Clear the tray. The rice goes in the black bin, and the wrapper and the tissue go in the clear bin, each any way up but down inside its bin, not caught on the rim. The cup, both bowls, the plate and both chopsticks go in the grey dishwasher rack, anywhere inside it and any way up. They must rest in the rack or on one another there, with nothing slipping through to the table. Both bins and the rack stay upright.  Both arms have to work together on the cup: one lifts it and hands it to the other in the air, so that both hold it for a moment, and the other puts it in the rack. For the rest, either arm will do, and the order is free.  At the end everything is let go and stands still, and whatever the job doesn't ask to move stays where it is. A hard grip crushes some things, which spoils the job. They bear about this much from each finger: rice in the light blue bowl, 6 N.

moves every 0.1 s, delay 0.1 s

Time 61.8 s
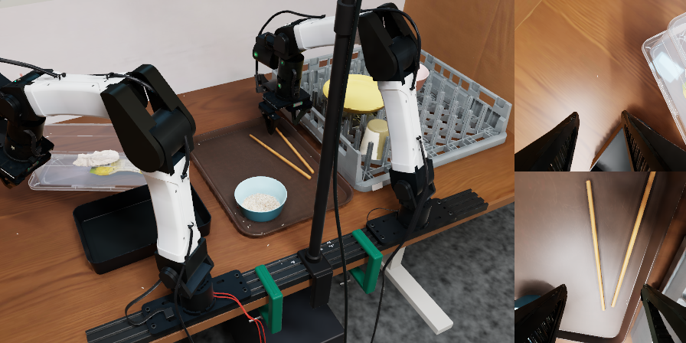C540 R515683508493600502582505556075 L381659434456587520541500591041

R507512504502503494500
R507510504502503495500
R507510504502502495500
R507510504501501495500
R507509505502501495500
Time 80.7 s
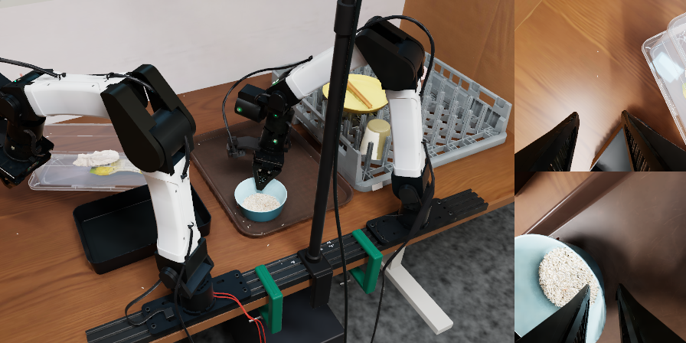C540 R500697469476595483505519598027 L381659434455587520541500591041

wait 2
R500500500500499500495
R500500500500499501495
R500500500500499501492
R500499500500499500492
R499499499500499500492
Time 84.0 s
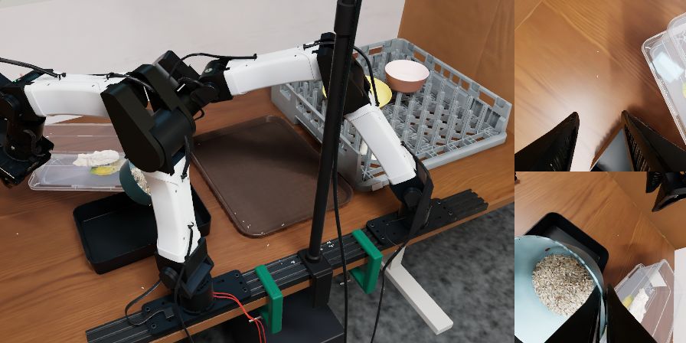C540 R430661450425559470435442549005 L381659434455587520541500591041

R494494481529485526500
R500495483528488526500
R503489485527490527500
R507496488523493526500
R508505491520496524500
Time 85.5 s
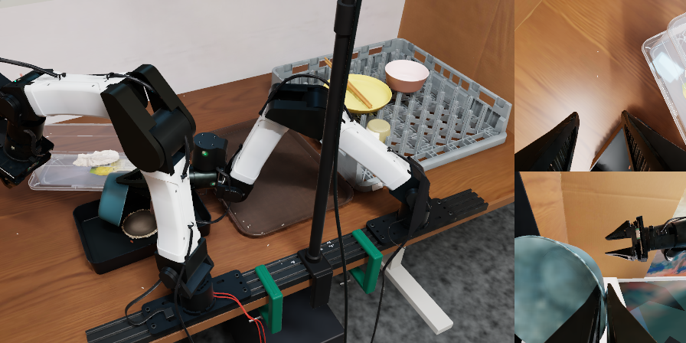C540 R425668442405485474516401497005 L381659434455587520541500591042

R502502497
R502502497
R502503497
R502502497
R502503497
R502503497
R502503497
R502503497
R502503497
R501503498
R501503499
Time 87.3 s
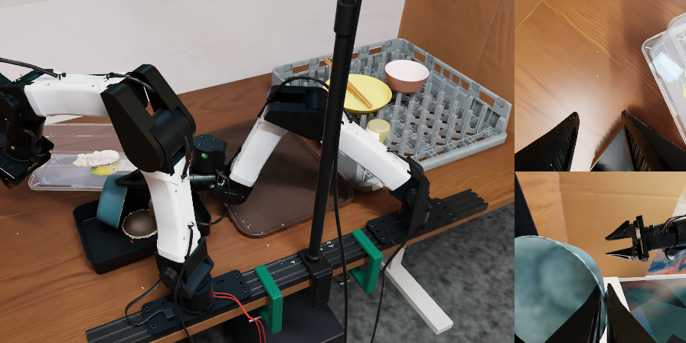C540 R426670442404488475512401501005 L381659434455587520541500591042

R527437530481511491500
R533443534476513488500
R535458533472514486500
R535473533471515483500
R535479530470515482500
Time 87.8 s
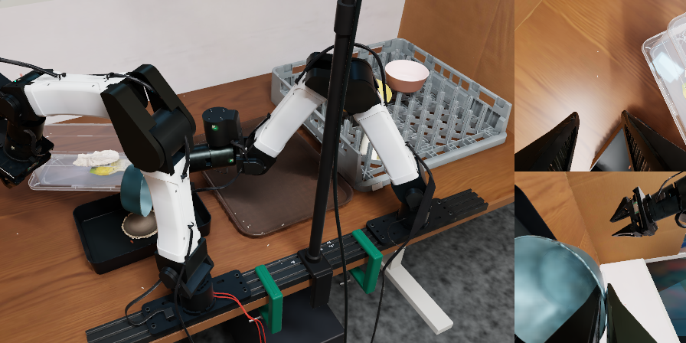C540 R437664448401511487486404526005 L381659434455587520541500591042

R530464525469512485500
R525449521469509489500
R526449521469510490500
R527451522469512490500
R531454523469513490500
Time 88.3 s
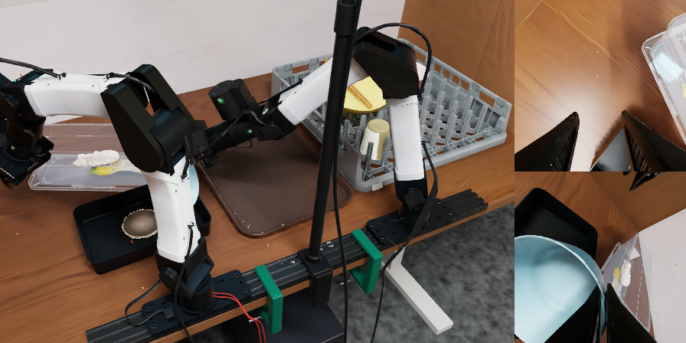C540 R452665457411545495463432563005 L381659434455587520541500591042

R534455524469514491500
R539456526469516493500
R543457527470518494500
R555467528470521494500
R564476528471524493500
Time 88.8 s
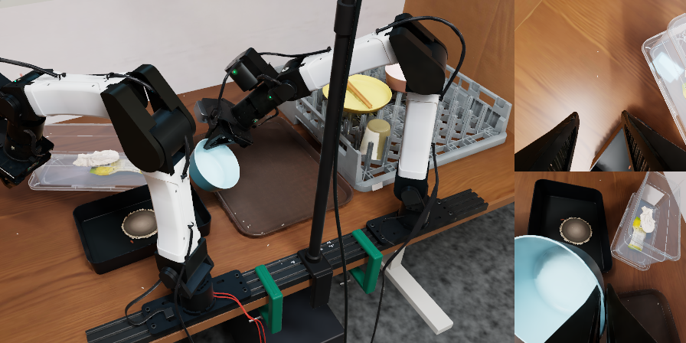C540 R472665468427568496471474592005 L381659434455587520541500591042

R570477530475527497500
R572480529478528499500
R570479530482530502500
R569477531485531504500
R569478530486532504500
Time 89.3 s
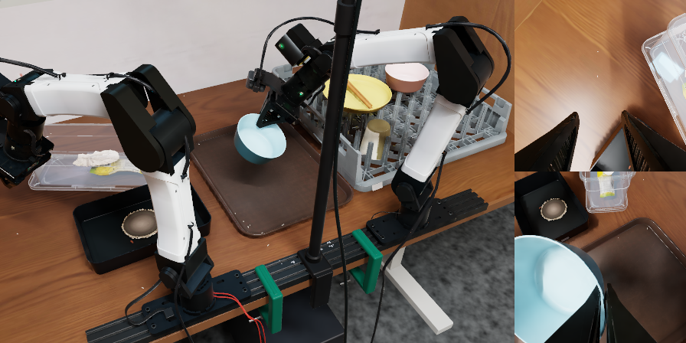C540 R503661484435575506513503599005 L381659434455587520541500591042

R570481530487532503500
R568473532490531505500
R566465534494530506500
R567466531496528506500
R567465529499525505500
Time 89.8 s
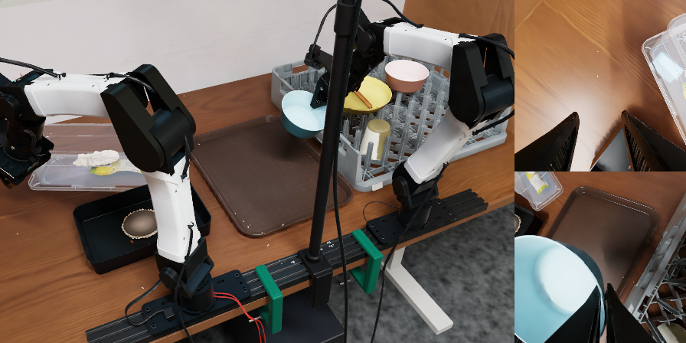C540 R535658500446581523560517578005 L381659434455587520541500591042

R570475525497525503500
R571483524495525502500
R576487521494527499500
R582490518494529496500
R584488513495531496500
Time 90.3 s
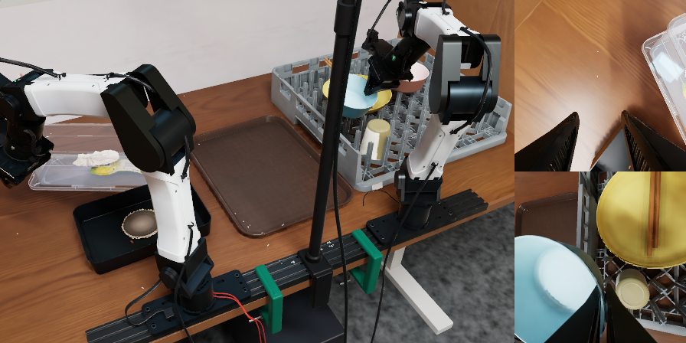C540 R569657509462587532589524540005 L381659434455587520541500591042

R585488509494533497500
R583490506494532497500
R582493505494531497500
R573495506497526496500
R564496508499522495500
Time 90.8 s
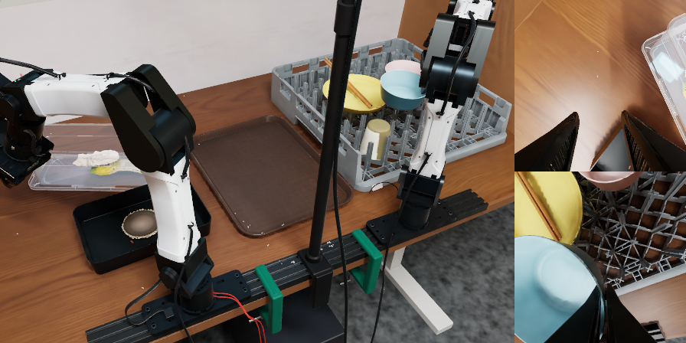C540 R604659512482593532597522492005 L381659434455587520541500591042

R548497507501516496500
R538498507502513496500
R525509500500510499500
R517521495497508501500
R509527493497505502500
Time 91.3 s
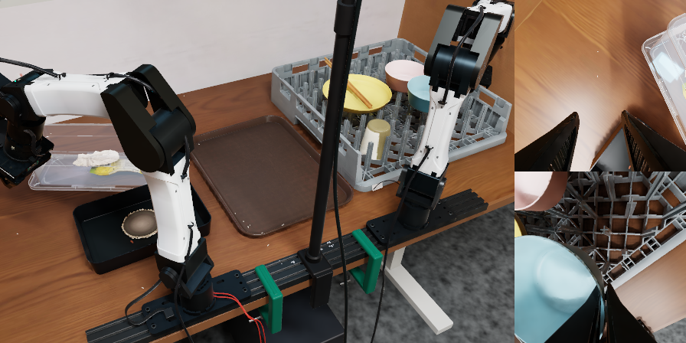C540 R621664513492595530594517471005 L381659434455587520541500591042

R503530492498503503500
R498516497500500502500
R494504500
R495497502
R497497501
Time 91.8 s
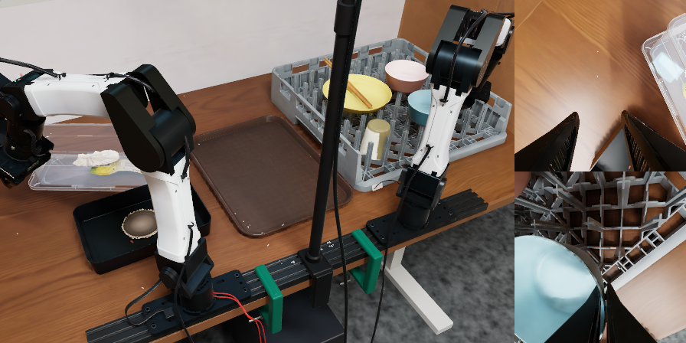C540 R622673512492596527593517468005 L381659434455587520541500591042

R496497500
R496497500
R497496500
R497496501
R497495501
R497495501
R497495501
R497495501
R497495501
R498496501
R498496501
R498496501
R498496501
R498496501
R498496501
R498496501
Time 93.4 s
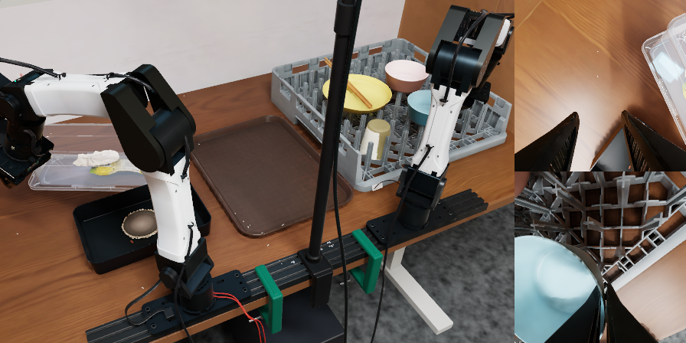C540 R622674512491596527593518467005 L381659434455587520541500591042

R498496500
R499496500
R499497500
R500498500
hold
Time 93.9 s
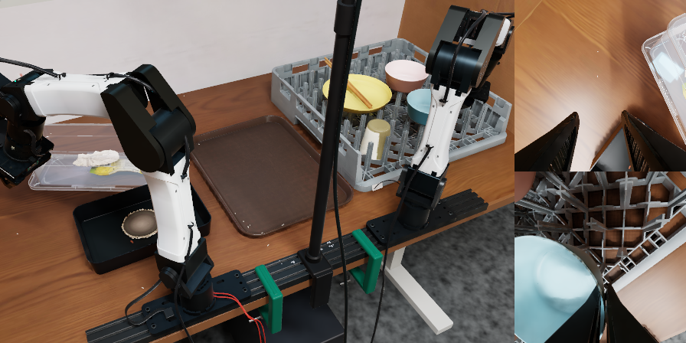C540 R621673512491595528593519468005 L381659434455587520541500591042

hold
hold
R500498499500499499526
R500498499500499499526
R500499500500499499513
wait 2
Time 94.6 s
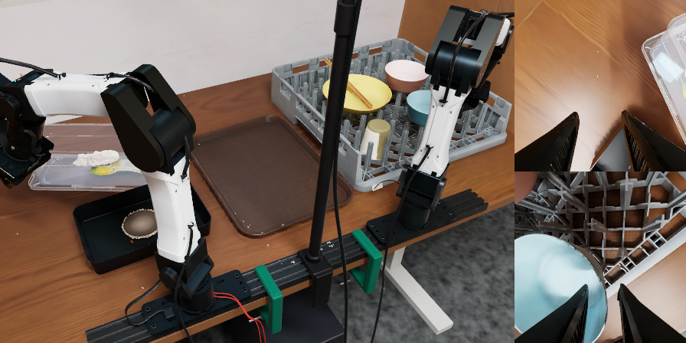C540 R621673512491595529593519468030 L381659434455587520541500591042

hold
R501476501503499498500
R502453502505499496500
R505437499507499494500
R508433496508498493500
R504449490505498495500
R503462490504499496500
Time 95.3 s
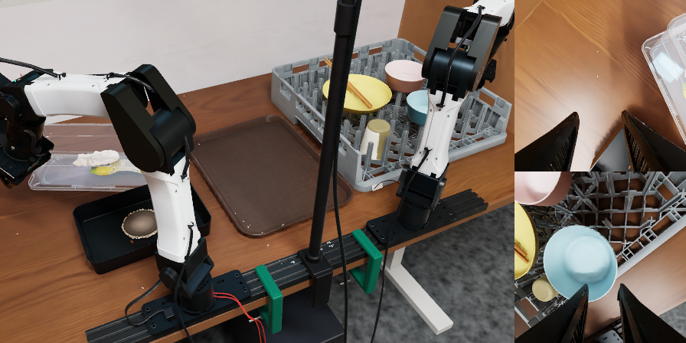C540 R619656509492595530594517471030 L381659434455587520541500591042

R501490496500501500500
R500510504497503503500
R501514505497503503500
R503513504497503503500
R502512502496502503500
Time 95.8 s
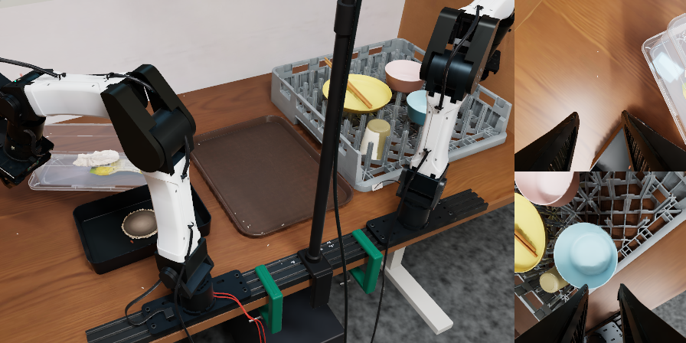C540 R619651507493595531594517471030 L381659434455587520541500591042

R502511502497502503500
R502511502497502503500
R502510502497502503500
R502510502497502502500
R502510502497502502500
R502510502497502502500
R502510502497502502500
R502510502497502502500
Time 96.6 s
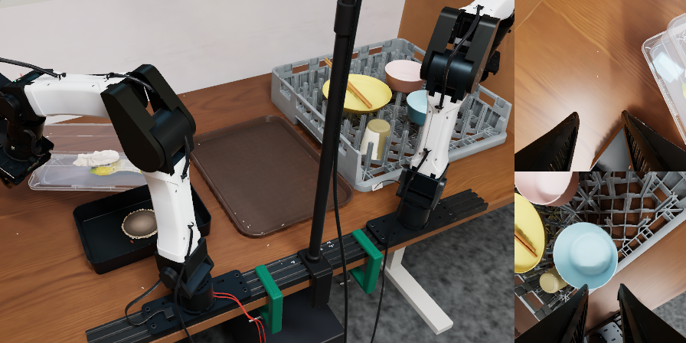C540 R619652507492595530594517471030 L381659434455587520541500591042

R502508501498502502500
R501506500
R501502500
hold
hold
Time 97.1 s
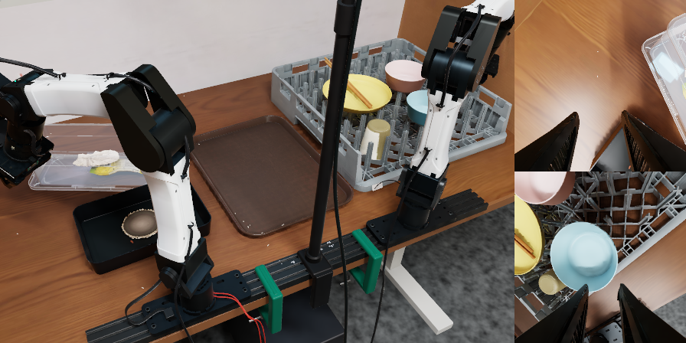C540 R619654508491595529593518469030 L381659434455587520541500591042

hold
hold
hold
hold
hold
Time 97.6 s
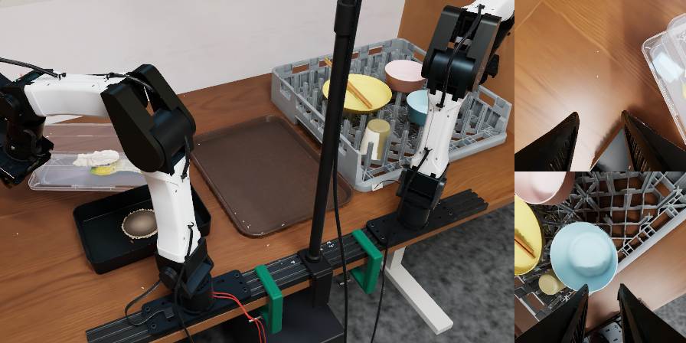C540 R619654508491595529593518469030 L381659434455587520541500591042

hold
hold
hold
hold
hold
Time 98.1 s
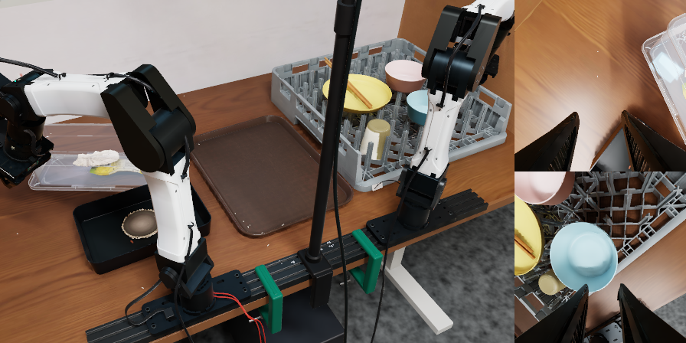C540 R619654508491595529593518469030 L381659434455587520541500591042

done
